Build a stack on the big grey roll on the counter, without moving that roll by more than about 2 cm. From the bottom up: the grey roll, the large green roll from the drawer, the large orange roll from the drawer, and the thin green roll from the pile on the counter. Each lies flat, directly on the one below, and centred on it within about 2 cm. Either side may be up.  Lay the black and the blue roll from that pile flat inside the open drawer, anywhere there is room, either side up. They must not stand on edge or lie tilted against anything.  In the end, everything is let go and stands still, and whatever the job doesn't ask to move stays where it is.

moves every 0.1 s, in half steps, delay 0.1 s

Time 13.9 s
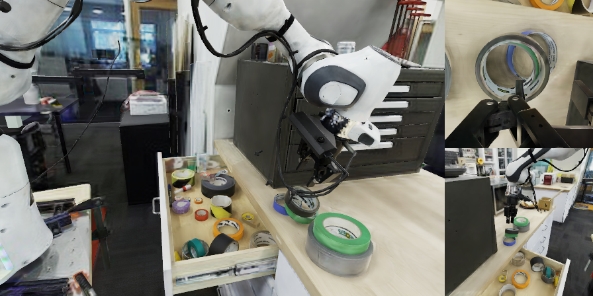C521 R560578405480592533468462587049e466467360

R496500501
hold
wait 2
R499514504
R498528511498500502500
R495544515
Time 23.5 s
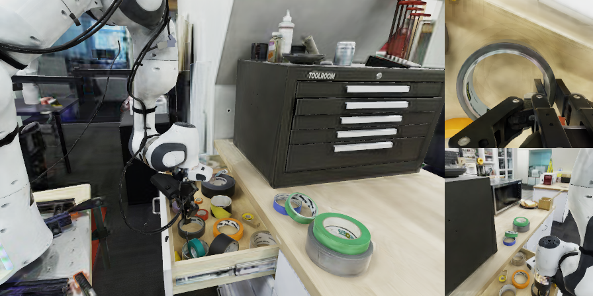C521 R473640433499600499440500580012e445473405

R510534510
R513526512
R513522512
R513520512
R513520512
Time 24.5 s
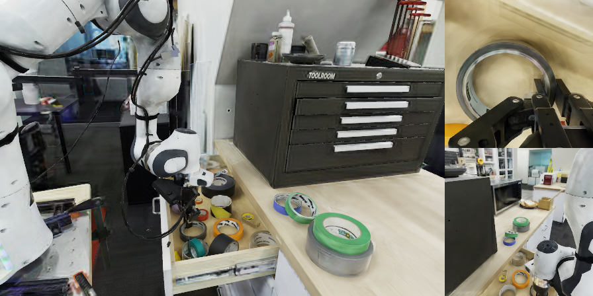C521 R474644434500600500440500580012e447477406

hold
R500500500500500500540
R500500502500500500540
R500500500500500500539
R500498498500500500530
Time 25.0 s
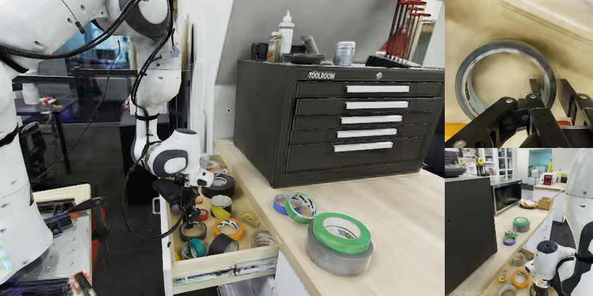C521 R474645434500600500440500580030e447477406

R500478498500500500521
R500460498500500500513
R516422497500496500505
R529388494498492500500
R559370487497482503500
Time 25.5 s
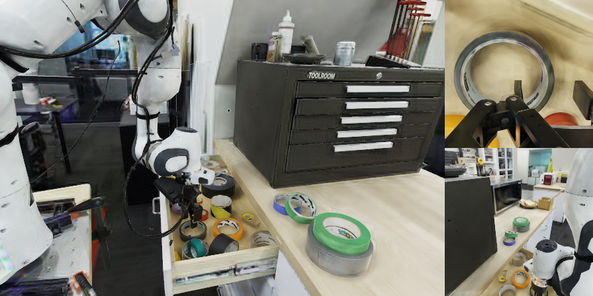C521 R477641437501600502439499580052e447474404

R581362478495472503500
R599388474495468503500
R605422475495468503500
R594474482495472503500
R578516491497474503500
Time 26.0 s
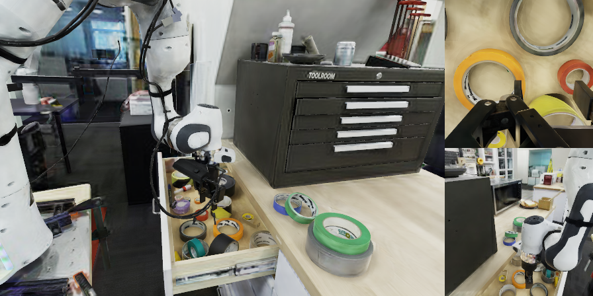C521 R496623435501600501427500568052e448465395

R545542498497482503500
R521556504497486505500
R503544505497492505500
R497526507499494504500
R499508506
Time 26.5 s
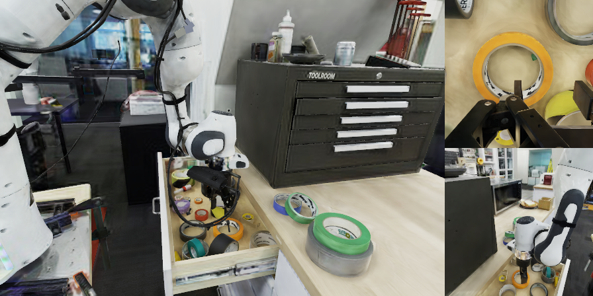C521 R502630434500600500422500563052e453470394

R501498504
R500494502
R498494500
R496496499
R496496499
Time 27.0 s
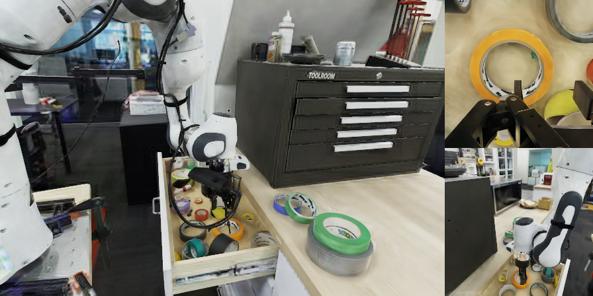C521 R503631435500600501422500562052e454471394

R495496497
R498496498
R498496498
R498496498
R498496498
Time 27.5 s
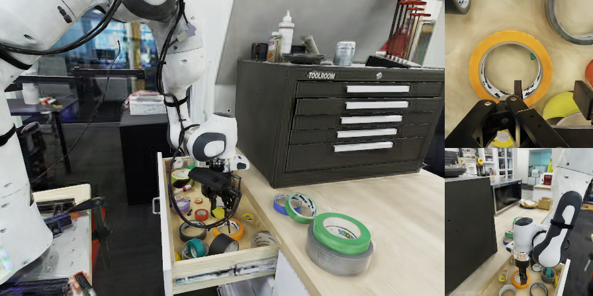C521 R502631434500600500421499562052e454471394

R500496498
R500496498
R498496498
hold
hold
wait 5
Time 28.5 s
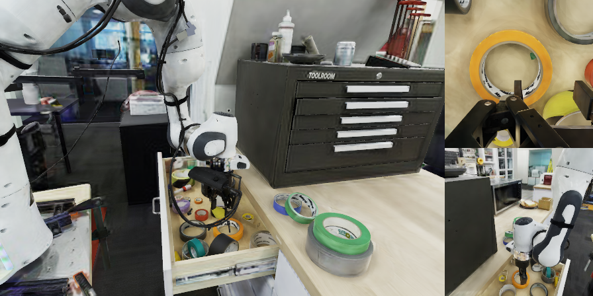C521 R502630434499600500421499562052e454471394

hold
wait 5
R503516503
R505532505
R505550505
R505566505
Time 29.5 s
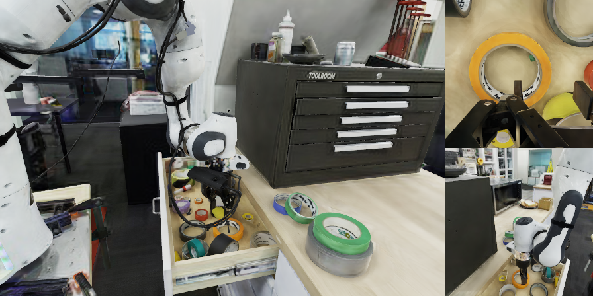C521 R501631434499600500421499562052e454472394

R510570508
R515570511
R515564513
R517560513
R517546513
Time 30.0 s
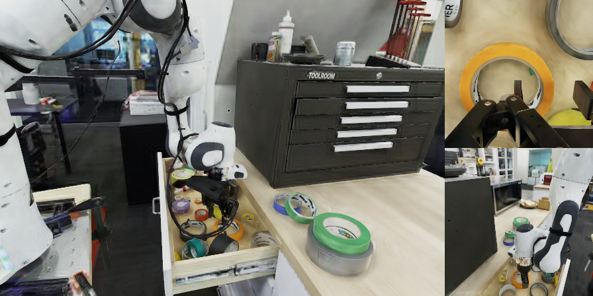C521 R500639433498600499421499562052e456477396

R517536513
R517526513
R517522511
R515520511
R514520509
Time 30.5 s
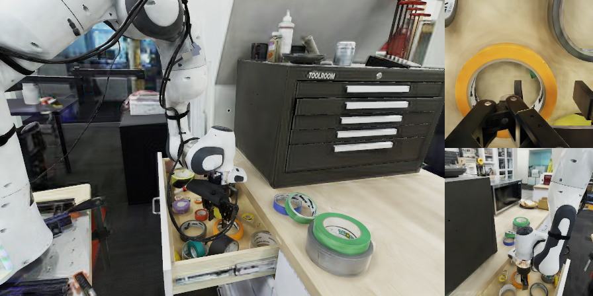C521 R501641433498600500421499562052e457480396

R512520508
R510516506
R507510503
R504502501
hold
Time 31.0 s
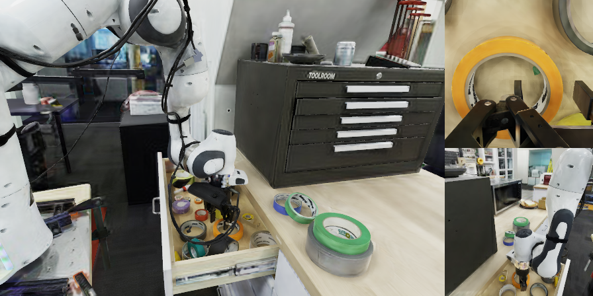C521 R502645435499600501421499562052e458483397

R500494498
R499494496
R497496497
R497496497
R497496497
R497496497
R497496497
R497496497
R498496498
R498496498
R498496498
R498496498
R495496497
R495496497
R498498498
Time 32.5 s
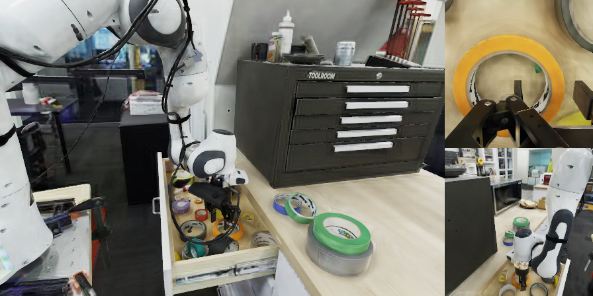C521 R502644434500600500421499562052e458483397

hold
hold
hold
hold
R498500500498500500460
R496500501498500500460
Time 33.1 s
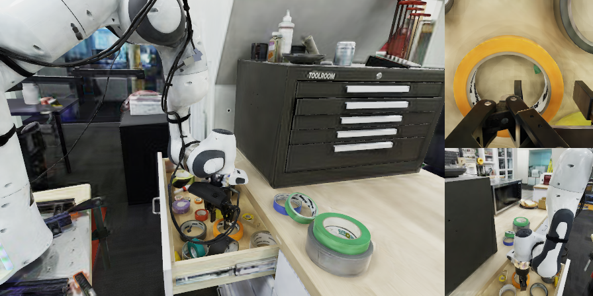C521 R502644434500600500421499562049e458482397

R494500501498500500460
R492500500500502500460
R494500499500502500469
R494498499500502500478
R496476499500500500482
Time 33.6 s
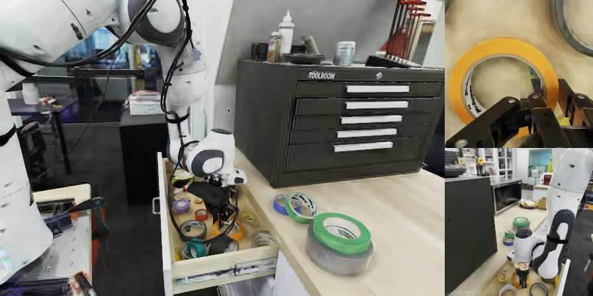C521 R501644435500600500421500562018e457481398

R498456498500500500482
R498408492500500500482
R495368485
R491334461
R487314439
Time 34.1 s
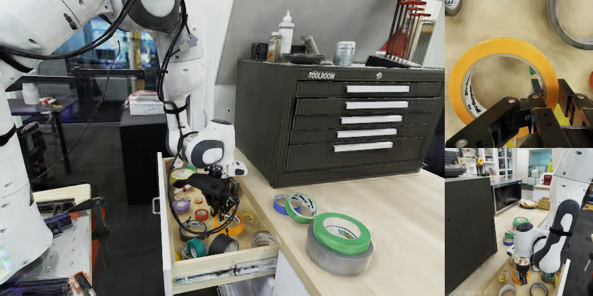C521 R502631434500600500421500562018e453471393

R500316408
R516324384
R546344373
R571360374
R597374389
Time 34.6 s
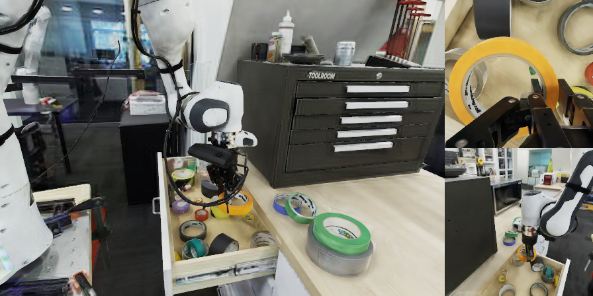C521 R508601415500600499423501564018e443450378

R612384402
R630400412
R648412417
R661436412
R670456406
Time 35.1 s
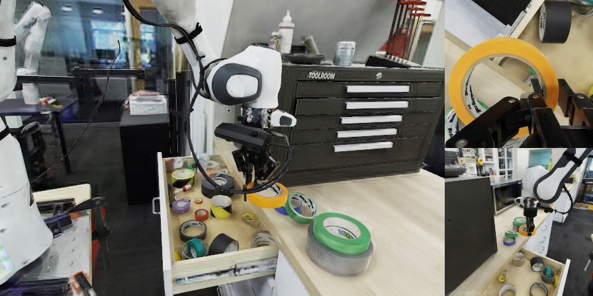C521 R528581396500600499423500564018e441444366

R669478404
R669496404
R654512417
R638518431
R607530454
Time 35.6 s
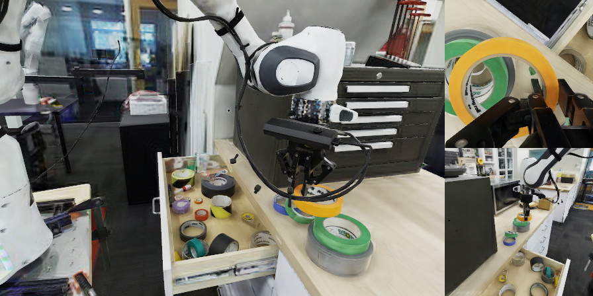C521 R552576377500600500423500564018e450450362

R582536472
R557532488
R542522495
R534514497
R530506498
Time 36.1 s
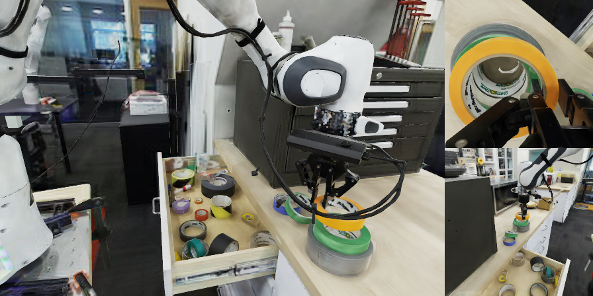C521 R559580374499600499422500563018e456456361

R526506496
R526506496
R521508495
R518508496
R510504500
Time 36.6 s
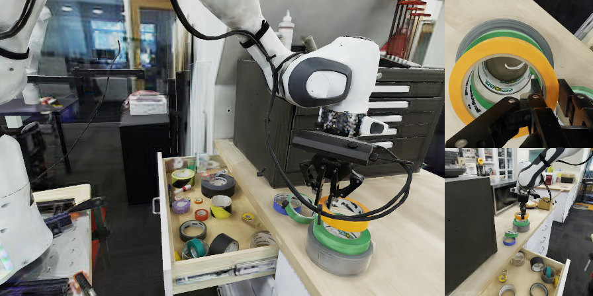C521 R562580374499600500421500562018e458457361

R505502503
R499498504
R497496503
R496496501
R496496499
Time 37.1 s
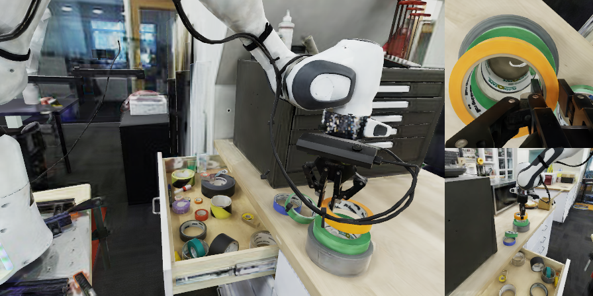C521 R563581374499600500421500561018e459458361

R496496499
R496496499
R496496499
R496496499
R496496499
R496496499
R496498499
R496498499
R496500499
R496500499
R496502499
R496512501
R498522500
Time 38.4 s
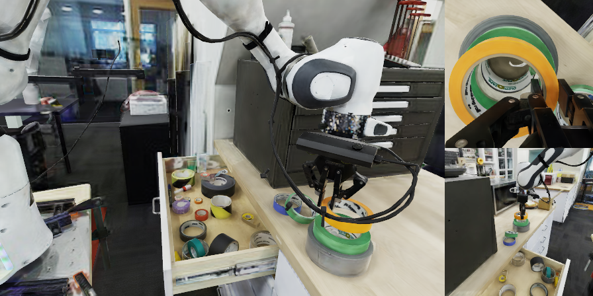C521 R563581374499600500421499562018e459458361

R500528502
R504532501
R509536502
R513538501
R515532503
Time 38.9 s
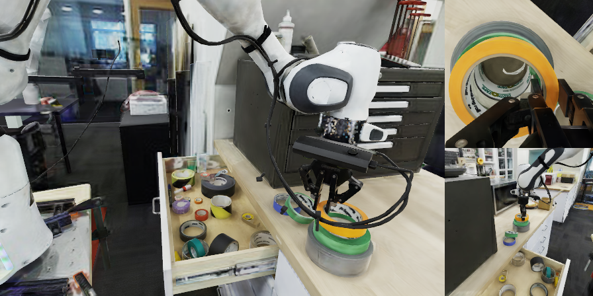C521 R560584374497600500421498562018e459459361

R517526502
R517518502
R517514502
R517514502
R517514502
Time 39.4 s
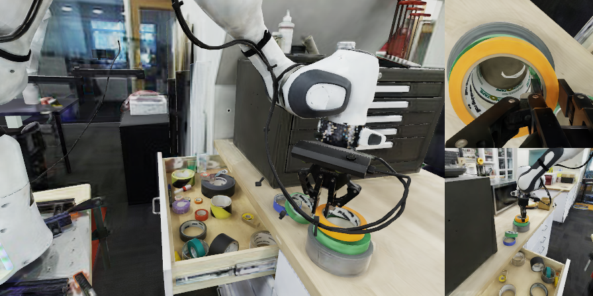C521 R561585374498600500421498561018e460459361

R515512503
R511510502
R509506502
R506502501
R506500501
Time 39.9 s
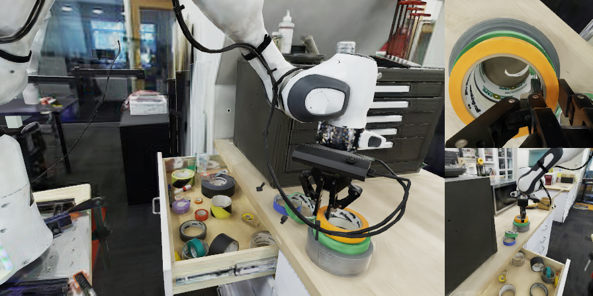C521 R562587374500600500421500561018e461460361

R506500501
R504500501
hold
hold
hold
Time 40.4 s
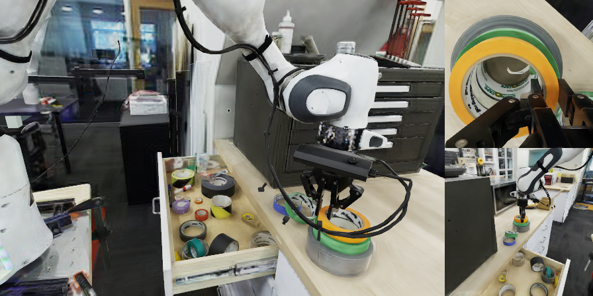C521 R563587374500600500421500561018e461461361

hold
hold
R498500500500502500528
R498500500500502500528
R498500500500500500528
R498498500500500500520
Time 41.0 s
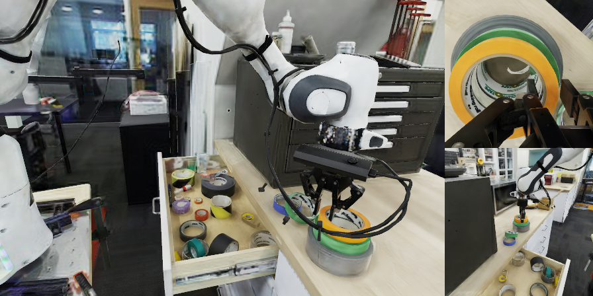C521 R563587374500600500421500562035e461461361

R498482500500500500511
R498466500
R493444516502500502500
R486426532503500503500
R479426564515498511500
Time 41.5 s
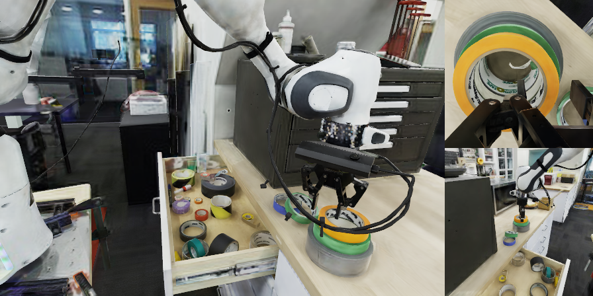C521 R564583376500600501421499562046e460460361

R472436590527498519500
R469468609536496525500
R469498613543494529500
R476532595540492526500
R484556577536492523500
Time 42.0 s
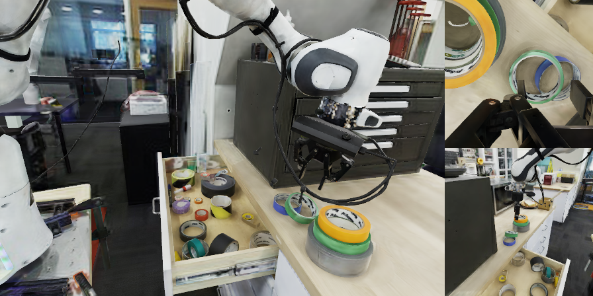C521 R558576396485596522424475560046e461460360

R491562551524492515500
R495556534516494509500
R498534519509494504500
R500514508504496501500
hold
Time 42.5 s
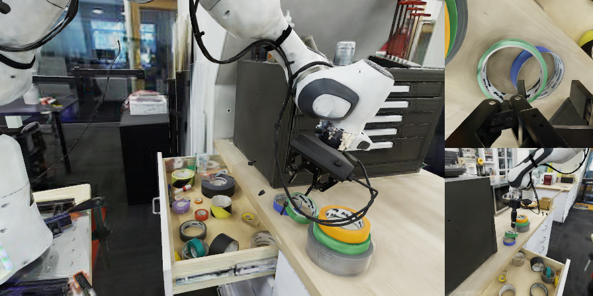C521 R556586403478592532425463556046e466468359

R502496500
R502496498
hold
hold
hold
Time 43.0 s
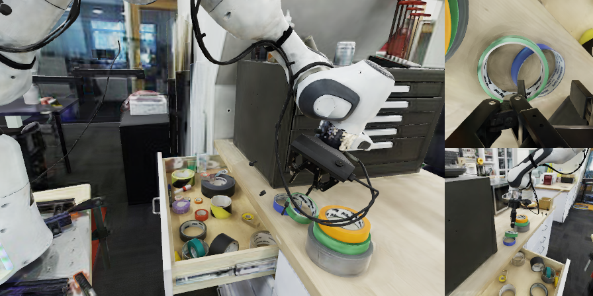C521 R556585403479592532425464555046e466468359

hold
hold
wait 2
R499514504
R500528510
R497544515
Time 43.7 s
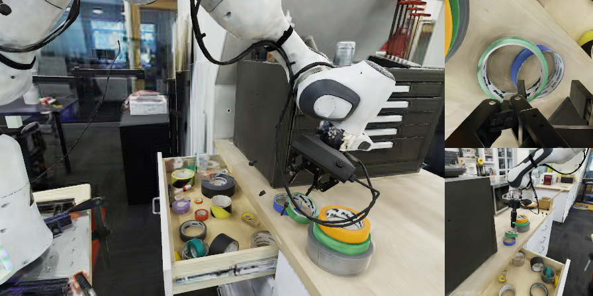C521 R556586403478592532424463554046e467469359

R494556522
R496556521
R498552521
R499544516
R497540515
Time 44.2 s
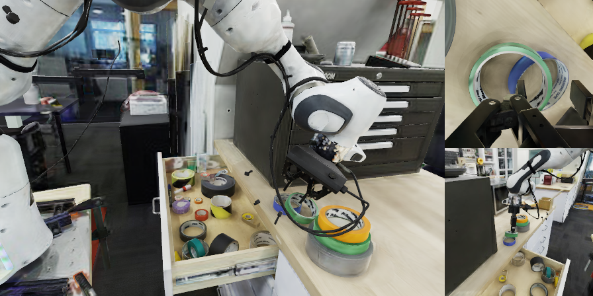C521 R553594406476592532425462554046e469472360

R500528510
R502518508
R503510505
R503506503
R503506503
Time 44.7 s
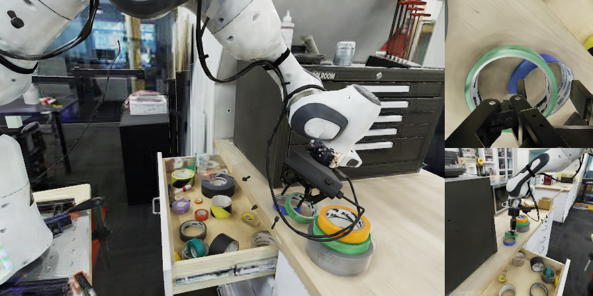C521 R553597407477592532425462554046e469473361

R501506504
R497506503
R496504499
R497502497
R497500497
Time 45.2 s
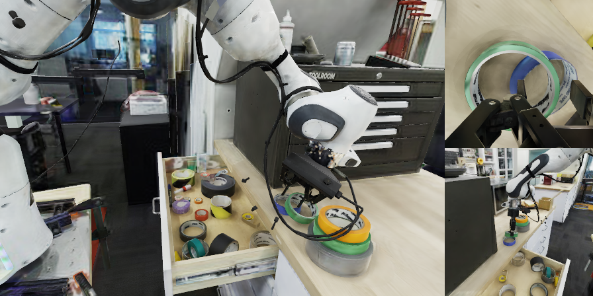C521 R554598408478592532424463554046e469473361

R499498496
R499496496
R499496496
R499496496
R499496496
R500496498
R500496498
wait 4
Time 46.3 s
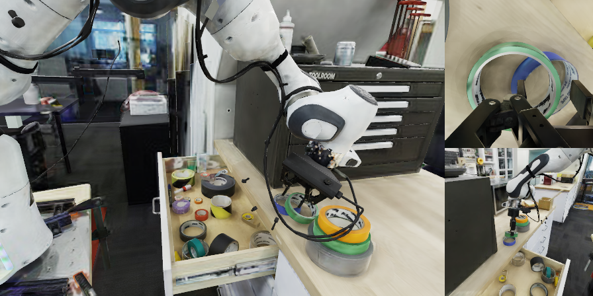C521 R554598407479592532424464554046e469473361

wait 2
R496500501500498500460
R494498501500498500460
R494498501500498500460
R495496503500500500466
R495496503500500500475
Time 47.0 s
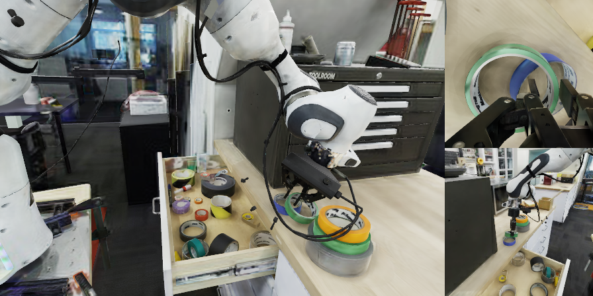C521 R553597407478592532424463554016e469473361

R495498505500500500484
R500482498500500500489
R503466493500500500489
R509424486495500497489
R510386481493500495490
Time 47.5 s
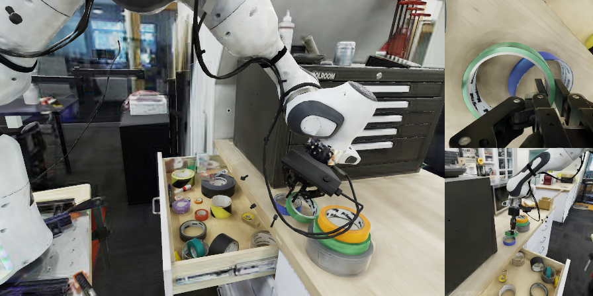C521 R554594407479593532424464554011e467469361

R513354464481500490490
R511340448472502486490
R513360417466502483490
R514386397463504481490
R518438375463504481490
